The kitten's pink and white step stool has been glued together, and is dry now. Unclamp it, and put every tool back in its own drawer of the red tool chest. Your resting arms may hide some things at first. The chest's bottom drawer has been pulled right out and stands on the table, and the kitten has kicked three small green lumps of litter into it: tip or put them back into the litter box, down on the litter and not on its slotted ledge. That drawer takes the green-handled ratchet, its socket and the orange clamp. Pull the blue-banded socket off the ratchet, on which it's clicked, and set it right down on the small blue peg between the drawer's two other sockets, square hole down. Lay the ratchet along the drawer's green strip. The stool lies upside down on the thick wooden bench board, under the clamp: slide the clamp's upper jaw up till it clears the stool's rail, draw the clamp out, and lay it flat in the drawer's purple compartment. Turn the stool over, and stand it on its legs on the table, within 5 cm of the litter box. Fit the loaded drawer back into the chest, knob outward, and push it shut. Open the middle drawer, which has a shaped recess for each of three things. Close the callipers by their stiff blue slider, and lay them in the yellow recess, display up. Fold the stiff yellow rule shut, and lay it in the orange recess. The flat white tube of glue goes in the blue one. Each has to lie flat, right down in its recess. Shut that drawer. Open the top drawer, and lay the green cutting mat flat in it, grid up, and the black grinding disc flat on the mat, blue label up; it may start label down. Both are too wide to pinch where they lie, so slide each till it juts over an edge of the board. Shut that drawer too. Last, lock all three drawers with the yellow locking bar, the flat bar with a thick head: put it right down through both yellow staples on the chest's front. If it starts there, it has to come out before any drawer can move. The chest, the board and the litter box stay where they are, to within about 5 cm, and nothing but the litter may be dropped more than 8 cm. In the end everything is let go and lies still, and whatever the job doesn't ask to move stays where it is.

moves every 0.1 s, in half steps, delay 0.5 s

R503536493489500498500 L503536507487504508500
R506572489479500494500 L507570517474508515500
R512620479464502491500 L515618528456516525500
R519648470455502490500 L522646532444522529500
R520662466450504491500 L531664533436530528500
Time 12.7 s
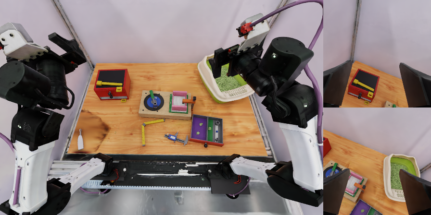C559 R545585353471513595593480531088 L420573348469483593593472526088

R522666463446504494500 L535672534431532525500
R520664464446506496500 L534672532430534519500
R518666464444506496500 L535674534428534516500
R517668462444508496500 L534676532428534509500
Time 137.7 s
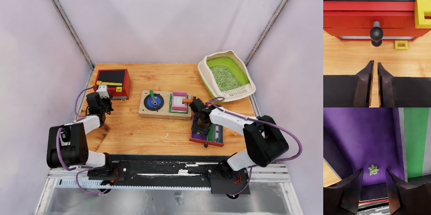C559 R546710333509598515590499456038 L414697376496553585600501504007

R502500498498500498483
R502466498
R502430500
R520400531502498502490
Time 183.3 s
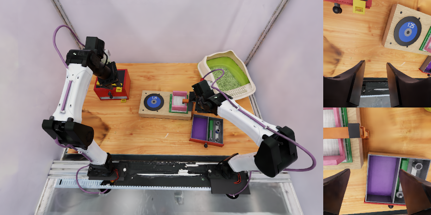C559 R543680359507583555599500488087 L438648368510591540597482518040

R485464529518500499500
R488466523516500499500
R488466523516500499500
R490466522516500501500
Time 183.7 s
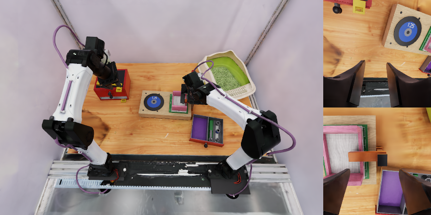C559 R534680371506582557600499490087 L438648368510591540597482518040

R490468522514500501500
R495478515511500502500
R498484509506500501500
R498492502
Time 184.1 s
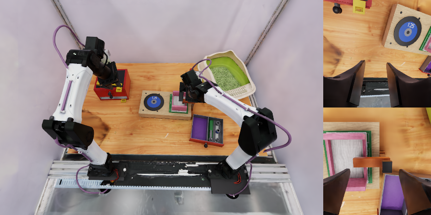C559 R534679372507581558600498491087 L438648368510591540597482518040

R500496498
hold
hold
hold
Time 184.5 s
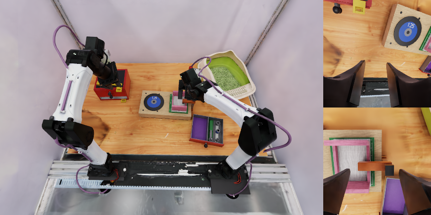C559 R533676375506578563600499491087 L438648368510591540597482518040

R502518498
R502534498
R501548496
R504552491
R504550491
R503542493
R505544493
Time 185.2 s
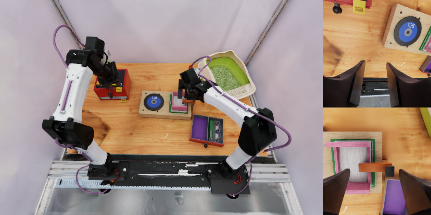C559 R532676376506577564600500491087 L438648368510591540597482518040

R504546491
R504546491493498497500
R506548491493498497500
R506552489493498497500
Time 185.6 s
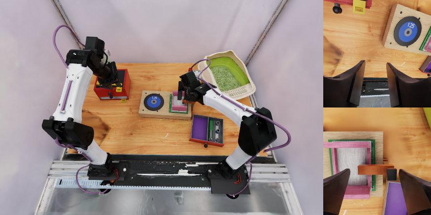C559 R532680376506576565600501491087 L438648368510591540597482518040

R508550488491500498500
R506544489491500498500
R506538489491500498500
R506538489491500498500
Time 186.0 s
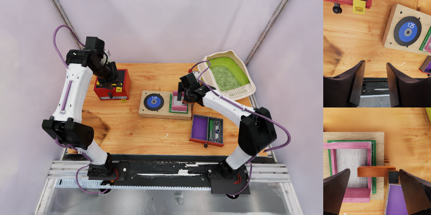C559 R532682376505575566600501491087 L438648368510591540597482518040

R506538489491500498500
R508540486491500496500
R508536486491500496500
R504528491493500497500
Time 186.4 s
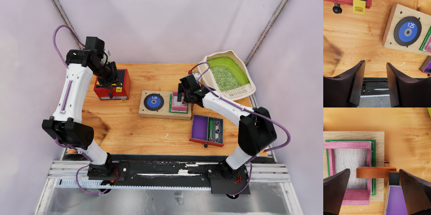C559 R532683376505575566600501491087 L438648368510591540597482518040

R502514498
hold
hold
hold
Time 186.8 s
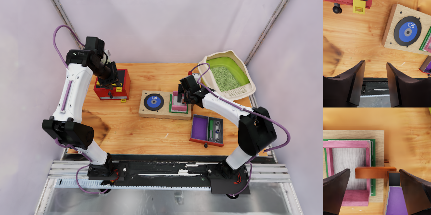C559 R533686375506576564600500491087 L438648368510591540597482518040

hold
hold
R500500500498500502460
R498500500498500502460
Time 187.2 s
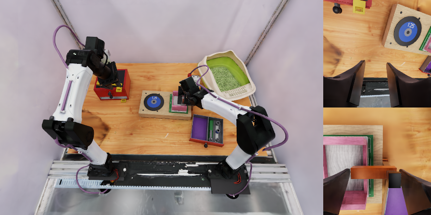C559 R533688375506577563600499491087 L438648368510591540597482518040

R500500498498500500460
R498498498500498500460
R498500498500498500460
R500500498498500500460
R498490500
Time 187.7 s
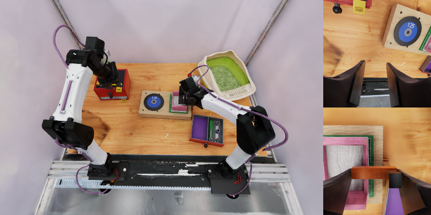C559 R533688375506577563600499491075 L438648368510591540597482518040

R498480502
R498470502
R499460504
R500452508
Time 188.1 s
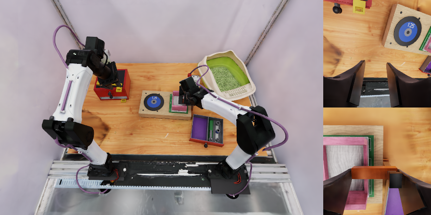C559 R533688375506577563600499491075 L438648368510591540597482518040

R500446512
R500452512
R500460512506500501490
R500468512506500501490
R500470512507500503490
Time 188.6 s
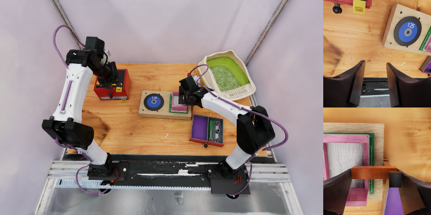C559 R532687374506579561600499492075 L438648368510591540597482518040

R500470510507500503490
R500470510507500503490
R500472510506500501490
R500474510506502501490
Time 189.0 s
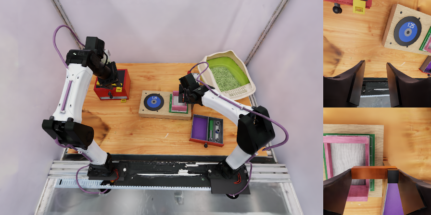C559 R532685374506579561600498492075 L438648368510591540597482518040

R500478510506502501490
R500482510508502500490
R500486508508502500490
R500486508508502500490
R500486508506502501490
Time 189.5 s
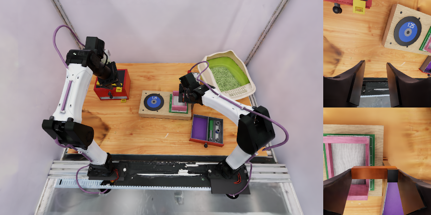C559 R532683374506580560600499492075 L438648368510591540597482518040

R500486508506502501514
R500488508506502501513
R500488508506502501512
hold
R504524489493498497500
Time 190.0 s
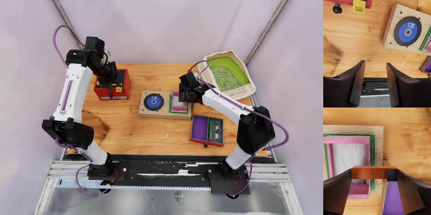C559 R532683374506580560600499492075 L438648368510591540597482518040

R505536485487498494500
R505534483487498494500
R504526458501498494500
R506518434515498493500
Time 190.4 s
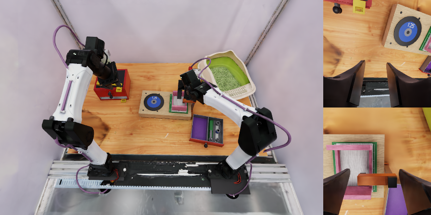C559 R532677377504574567600502491087 L438648368510591540597482518040

R513514430525500493495
R509486451538500499495
R507470493537504503480
R505480507525506503483
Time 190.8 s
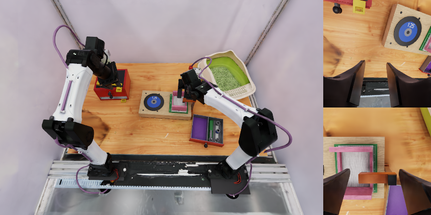C559 R532677377505574567600502491087 L438648368510591540597482518040

R502488512516504501471
R501496506513502502482
R506504497514500499471
R509504492516500499482
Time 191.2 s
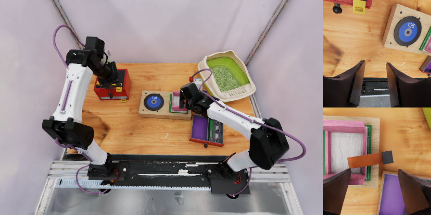C559 R535681366506567574600498493078 L438648368510591540597482518040

R513504492524500500481
R515502493533498500493
R513520502549498499495
R508532513560500497500
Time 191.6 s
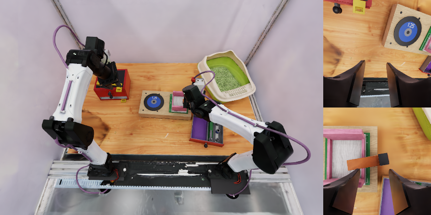C559 R535680367507563577600499491045 L438648368510591540597482518040

R499532525567500500500
R492522534572500503500
R486488535558500507500
R483466528547498512500
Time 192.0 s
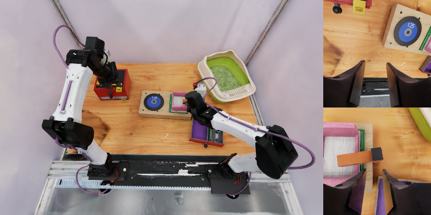C559 R539685364508555583600498492027 L438648368510591540597482518040

R478468514530494511500
R479474506518492509500
R484484501509494506500
R489498496505494503500
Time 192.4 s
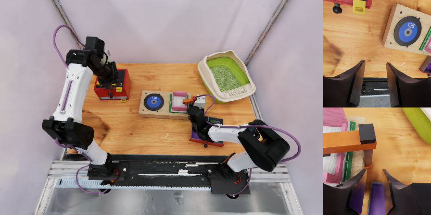C559 R542695365513533593599493489026 L438648368510591540597482518040

R491504496
R493506495
R493508497
R493506497
